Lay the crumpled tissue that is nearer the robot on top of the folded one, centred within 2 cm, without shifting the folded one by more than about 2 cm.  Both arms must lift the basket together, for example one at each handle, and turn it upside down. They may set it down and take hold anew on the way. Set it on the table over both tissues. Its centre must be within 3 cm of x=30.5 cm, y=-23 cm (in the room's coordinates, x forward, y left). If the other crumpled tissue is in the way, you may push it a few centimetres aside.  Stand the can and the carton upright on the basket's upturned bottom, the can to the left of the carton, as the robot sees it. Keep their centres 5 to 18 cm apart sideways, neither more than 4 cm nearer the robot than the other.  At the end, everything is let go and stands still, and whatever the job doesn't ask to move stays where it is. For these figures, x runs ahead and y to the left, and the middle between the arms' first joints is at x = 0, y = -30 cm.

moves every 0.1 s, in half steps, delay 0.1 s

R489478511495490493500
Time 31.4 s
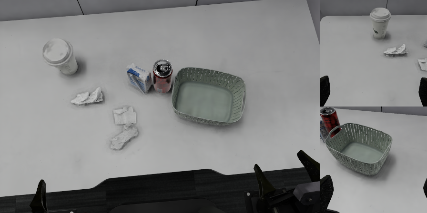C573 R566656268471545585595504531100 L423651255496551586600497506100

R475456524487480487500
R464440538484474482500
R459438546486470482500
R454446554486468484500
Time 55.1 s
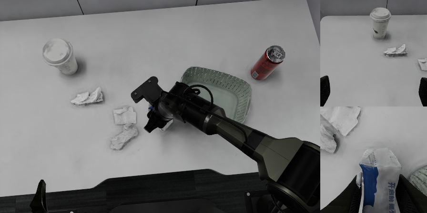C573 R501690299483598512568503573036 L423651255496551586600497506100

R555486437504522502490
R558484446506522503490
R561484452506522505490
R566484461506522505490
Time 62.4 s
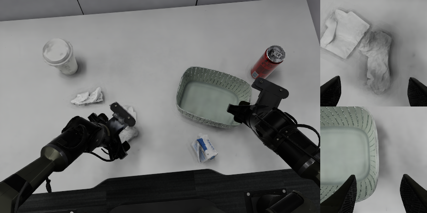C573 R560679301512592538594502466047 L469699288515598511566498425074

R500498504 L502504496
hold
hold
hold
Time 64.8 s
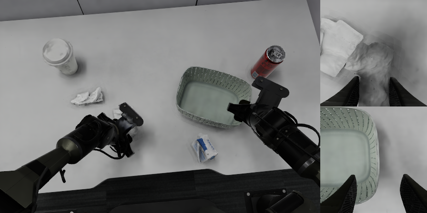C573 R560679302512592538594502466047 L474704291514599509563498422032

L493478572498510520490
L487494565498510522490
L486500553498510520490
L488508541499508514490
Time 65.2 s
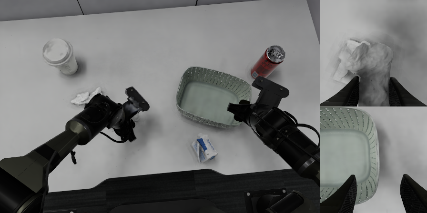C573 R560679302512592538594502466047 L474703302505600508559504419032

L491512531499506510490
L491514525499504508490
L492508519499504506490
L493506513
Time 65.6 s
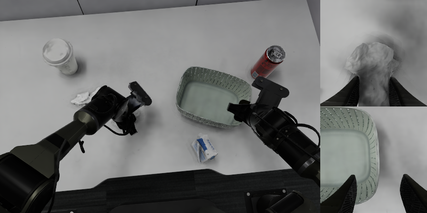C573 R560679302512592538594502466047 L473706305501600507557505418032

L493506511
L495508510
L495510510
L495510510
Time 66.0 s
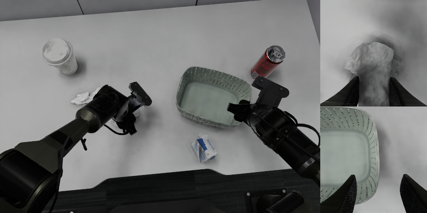C573 R560679302512592538594502466047 L473708305500600505556504417032

L497504510
L495500510
L495498508
L495498508
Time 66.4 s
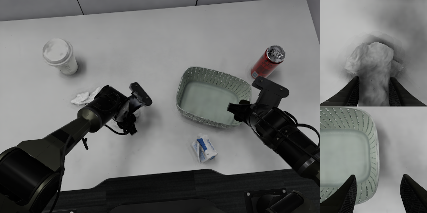C573 R560679302512592538594502466047 L473709305500600506556505417032

L495498508
L495498508
L495498506
L497498506
L500498504
hold
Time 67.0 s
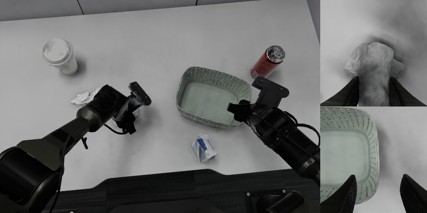C573 R560679302512592538594502466047 L472709306499600506556505417033

hold
hold
L502498502502500500521
L502498502502500500521
L502498502502500500517
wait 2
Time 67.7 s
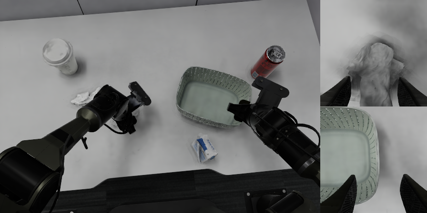C573 R560679302512592538594502466047 L472709306499600507555506417052

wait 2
L502474502500496500500
L506448505502494500500
L517434512510486501500
L528432517518476500500
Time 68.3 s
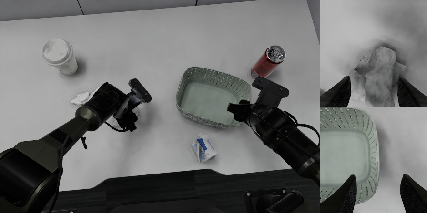C573 R560679302512592538594502466047 L473704309500599510558508419052

L544446523524470497500
L552458525527466495500
L560462526529464489494
L567464529532464483494
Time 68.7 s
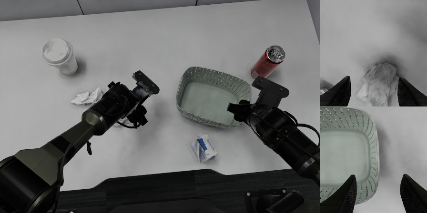C573 R560679302512592538594502466047 L482696314499596527574519435048

L574464528533466477495
L580462524531468475500
L583462519527470473500
L583462515525472470500
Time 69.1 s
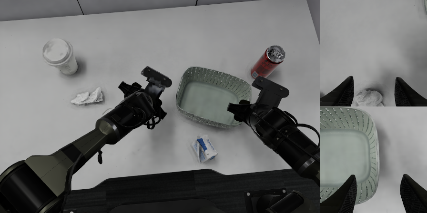C573 R560679302512592538594502466047 L492690318504591542585519451045

L555474508516482478500
L552478503514486479495
L550478501512488479495
L552476501512488479500
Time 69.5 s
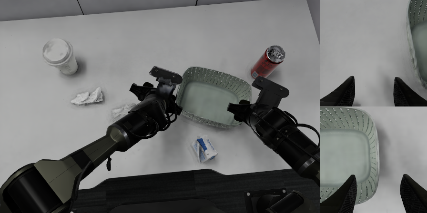C573 R560679302512592538594502466047 L501686319510586551592512462040

L538482500508494485500
L532486497507496487500
L530488497505496488500
L531488495505496488500
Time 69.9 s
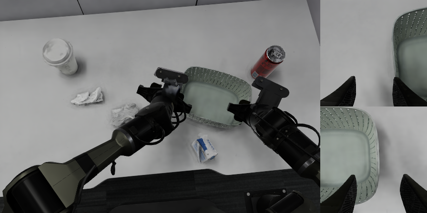C573 R560679302512592538594502466047 L507683319515582556594505467040

L529490495505496490500
L524490497505498490500
L523490496503498492500
L523490496503498492500
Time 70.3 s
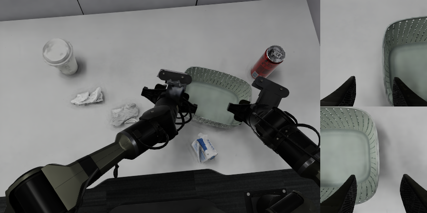C573 R560679302512592538594502466047 L509681319517580558595502469040

L523490496503498492500
L519494496503498494500
L512498497
L508498499
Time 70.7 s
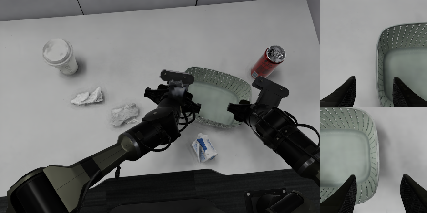C573 R560679302512592538594502466047 L511680319518579559596499471040

L508500499
L506500497
L506500497
L506498497
L504500498
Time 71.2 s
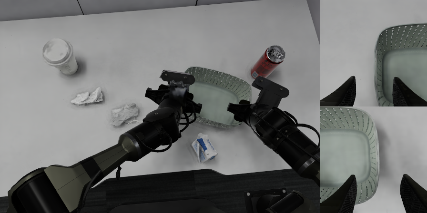C573 R560679302512592538594502466047 L512680319519579559596499471040

hold
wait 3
R507516515500498498500 L503514512
R511532529500496498500 L505528525
R513544533 L507538533500498500500
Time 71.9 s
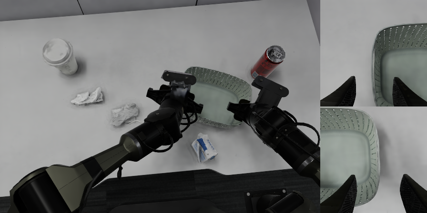C573 R561680304512591539594502465047 L514682320520578559595499469040

R515550530498494498500 L504542535
R512548521498494498500 L500536536
R510546517 L498532534
R509538513 L499524528
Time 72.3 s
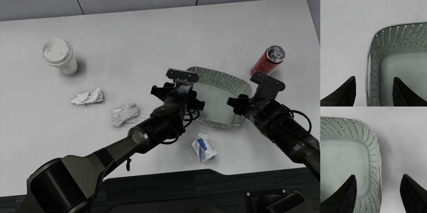C573 R562688309512592539595502467047 L515689324519579559595499470040

R507534511 L500520524
R506522505500500498460 L496512518500496500460
R504512498500500500460 L495506514500496500460
R504506496498500500468 L493500509500496500476
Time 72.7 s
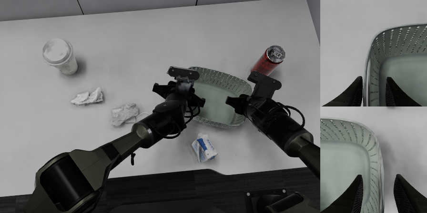C573 R563692310513591539595500468014 L516692327518579559596500471005

R502504496498500500487 L493500505
R496502498
R496502498
R498502498
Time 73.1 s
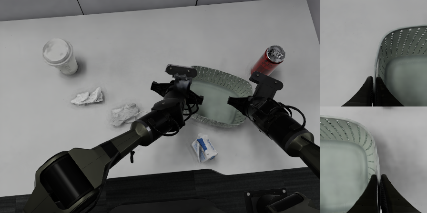C573 R564692310513591538595500468002 L515692328518579559596500472002

R492484501 L494480501
R485464505500498502499 L488462503500498500499
R470450515500494500499 L469448505500494500499
R458442522502490502499 L455438507500492500499
R445444530502488502499 L442442512500488498499
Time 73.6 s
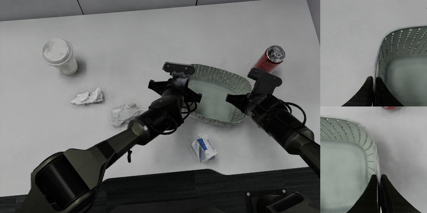C573 R561687313512592538595500470002 L511686329516579560597500474002

R438452534500486502499 L433452509500486498499
R430464535498484500499 L427466508498486498499
R428472537498484500499 L425474508498484498499
R428478537498484500499 L425480508498484500499
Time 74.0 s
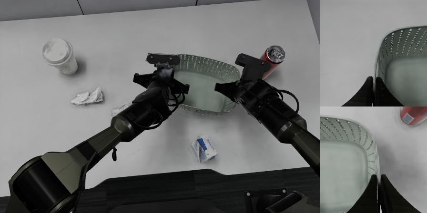C573 R549680320508591540598500479002 L498680332511578561599500483002

R426482537498484500499 L425484508498484500499
R426488537498484500499 L423490506498484498499
R424492536498484500499 L423494506498484498499
R424498536498484500499 L425500508500486498499
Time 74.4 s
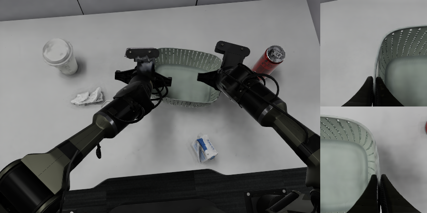C573 R538679326505592540599500487002 L486679334505579561600500492002

R426500538500486500499 L429502511500486498499
R428504539500486500499 L431506511502486498499
R428508537500486500499 L431508511502486498499
R428516537500486502499 L433516509502486498499
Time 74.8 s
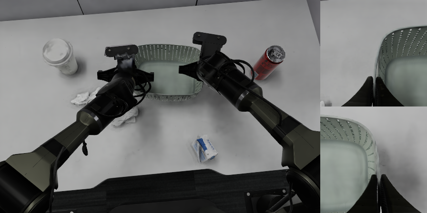C573 R525681334501592540600500498002 L472681337499579562600500502002

R432520533498488502499 L437520509502488498499
R454514521498492502499 L457512506502494498499
R462516516500494502499 L465514504502496500499
R470518515500496502499 L471516505502496500499
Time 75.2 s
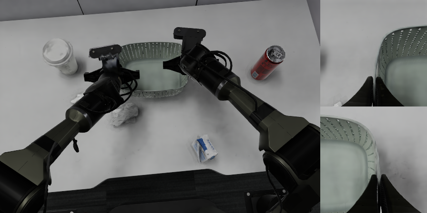C573 R517685338498592540600500504002 L464685338495579561600500508002

R470520515500494500499 L471518505
R474518513 L477518504502498498499
R483520508 L486518503
R491518505 L492516501
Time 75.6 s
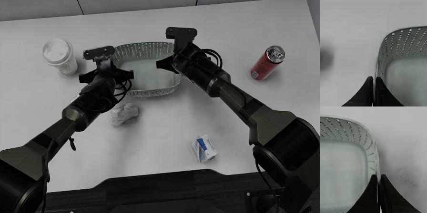C573 R513688340497592540600500506002 L461688338494579561599500511002

R494518503 L496516502502500498499
R496516504 L496514502
R496516504500500500499 L496514502
R496516504 L498514502
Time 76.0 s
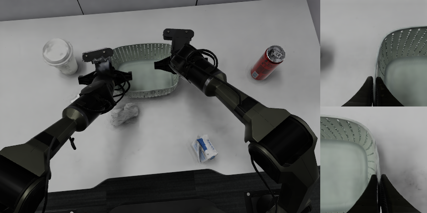C573 R512691341497592539600500507002 L460691338493578562599500511002

R498512502 L498510500
R500508500 L500506500
R500504500
R500504498
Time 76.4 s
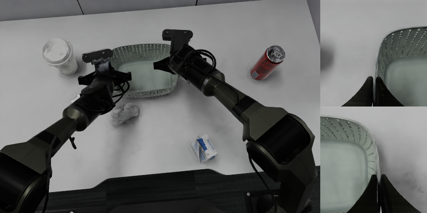C573 R512692342497592540600500507002 L459692339493578562599499511002

R500504498
R500504498 L500502496
R500504498
R502504498 L500502496
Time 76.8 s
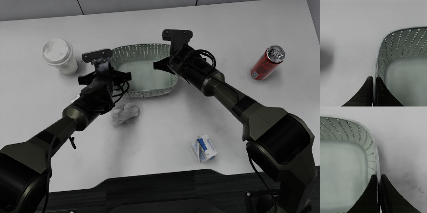C573 R512692342497592540600500507002 L459692339494578563599499511002

R502504498 L500502496
R502504498
hold
hold
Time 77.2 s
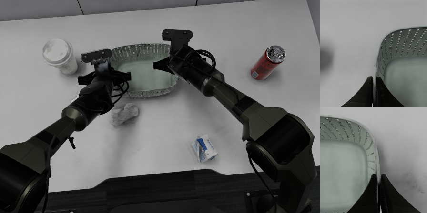C573 R512692341497592540600500507002 L459692339494578563599498511002

hold
R500502498498500500519 L500502498498500502519
R500502498498500500519 L500502498498500502519
R502500500500500500513 L500500500498498502512
R500492502 L496500502
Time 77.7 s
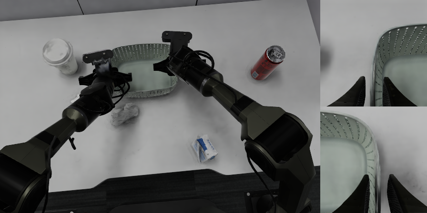C573 R512694341498592538600499507020 L460692338495578562600498510019

R500488504 L494498503
R498488504 L494498503
R498488504 L496496504
R501466494502498502500 L497478488500500500500
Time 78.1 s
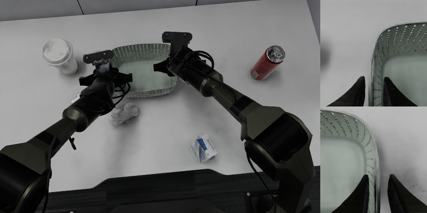C573 R512694341498592538600499507020 L460692338495578562600498510019

R502444482502496502500 L499460472498502500500
R507440475497482506500 L496462463490514499500
R513448469493470505500 L492476461482526500500
R517472472491458507496 L487498474476538500500
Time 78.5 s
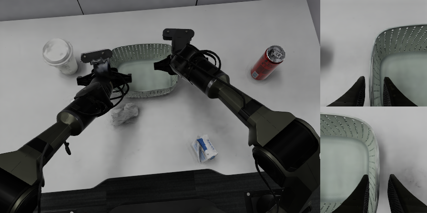C573 R512684337490592537598504517019 L461686334501582557600498500019

R522488480493454507500 L479512488476540498500
R521498488495452510495 L484514498481544494495
R517498492495450512500 L491508505485546490495
R513498493497450514500 L495512508491546487495
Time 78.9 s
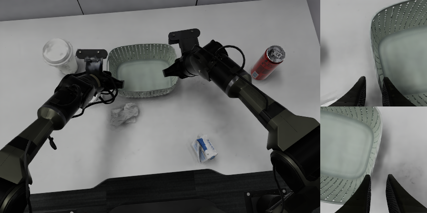C573 R516684335478593529592509539015 L459688332515587546598494480015

R511498495499450514500 L495516506495546485500
R508502497504452517495 L493516507504546484500
R506506501508454519495 L491516507510546485500
R506512505514456522500 L489516509514544483500
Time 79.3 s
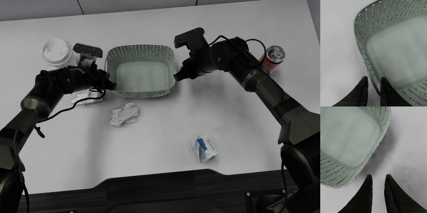C573 R518685334463591520577518562010 L459689334534585540588486455013

R503516510518458524500 L489520507514544483500
R503522514522460524500 L490522503514544483495
R502526518523462527500 L490524501512544483495
R504534519524462525500 L490526501512544483500
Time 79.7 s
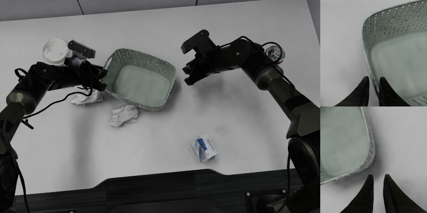C573 R518687336445582519557520580010 L457690336552576538573484434006

R504536517522464524500 L490526501512542483500
R503526510514474516500 L492514501509528487500
R500500500500500500500 L500500500500500500500
R500500500500500500500 L500500500500500500500
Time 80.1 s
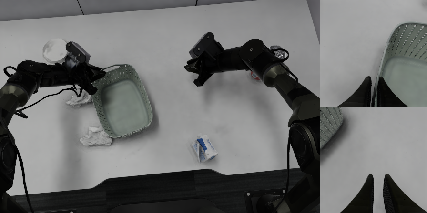C573 R520691339436574520545516588010 L456693336563571532559483421006

L496502502
R500500502504496500500 L496502498
hold
hold
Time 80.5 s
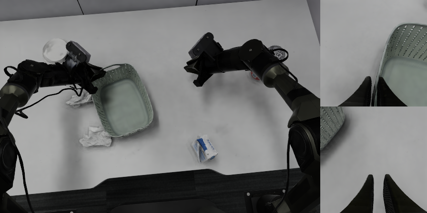C573 R519691339437575519545516588010 L456693336562571533560484422006

hold
R514486516506488505491 L502502498498504504524
R527470531511476507491 L506500499497508510524
R538460538517468508500 L512498503496516522513
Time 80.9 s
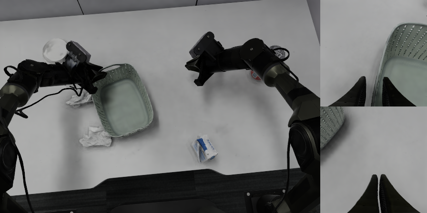C573 R522688343434573519539512591000 L456693337560573531559486420029

R542458537517466508500 L518498504493522531500
R547462527517464506500 L522498502490528537500
R550464521517464506500 L522500500490528539500
R557468516518464504500 L518500500490528541500
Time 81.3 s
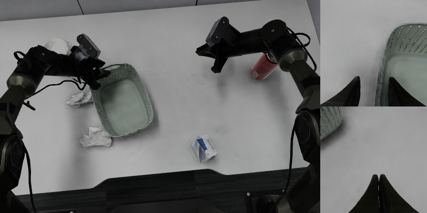C573 R529681349428568515524504597000 L460692338551583522549493413030

R559470512520464504500 L518500500490528541500
R540482504512474501500 L510502499491518527470
R521494496504484500500 L502504496494508515470
R507504493498492500500 L498504498497500506485
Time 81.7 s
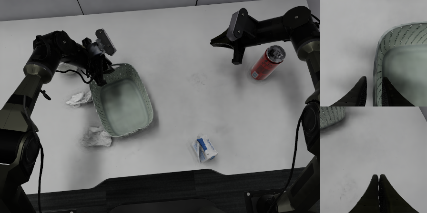C573 R537676352425565512512494599000 L463691338539591512538496408002

R501506492498494500500 L496504500
R501506494 L496504500
R501506494 L496504500
R500506496 L506504503498488504499
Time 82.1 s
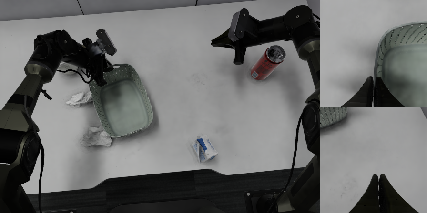C573 R537677351425565511510495599000 L463691338539591512539496408002

R500504498 L513502507500476502499
L519502510500466502499
L523504512500460500499
L523504512500456500499
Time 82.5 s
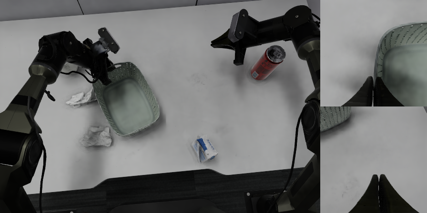C573 R537677351425566510509496599000 L465691340535592516552495415002

L521504512500452500499
L519504510502450500499
L517504510502450500499
L517504510502448500499
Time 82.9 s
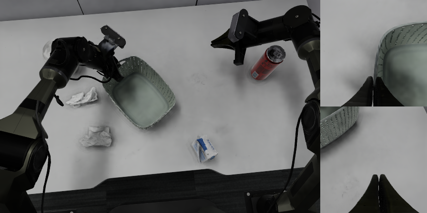C573 R537677351425566510509496599000 L468691342528593525572496431002

L515504510502448500499
L513504509502446500499
L513504509500446500499
L511504509500446500499
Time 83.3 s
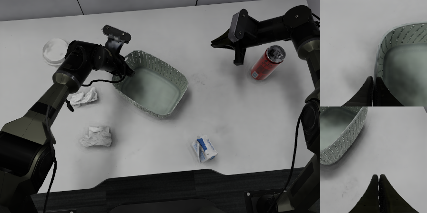C573 R537677351425566510509496599000 L471691343519593532589497455002

L511504509502448498499
L509504509502450498499
L509504509502452500499
L509504509500454500499
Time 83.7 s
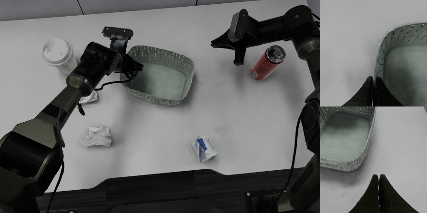C573 R537677351425566510509496599000 L472691345509593537598498482002

L507504507500454500499
L506504505500458500499
L504504502500460500499
L500506502500474500499
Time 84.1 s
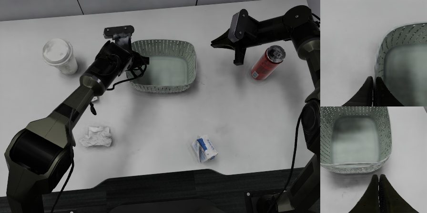C573 R537677351425566510509496599000 L473691346499592538600499506002

L498506500498486500499
L498504500
L500504500
L500506500
